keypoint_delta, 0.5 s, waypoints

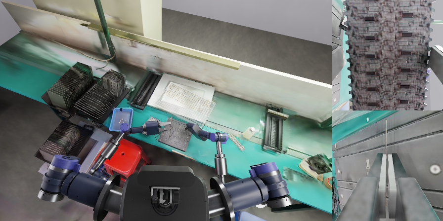R 191 1229 629, -41 72 56, 64 67 -38, 1. L 41 1141 600, 99 1 15, 1 -100 0, 76. Camera 1272, 2 84 54, 100 -2 0

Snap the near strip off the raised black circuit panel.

R501502499489490506508510494 L500504497500514500500486500
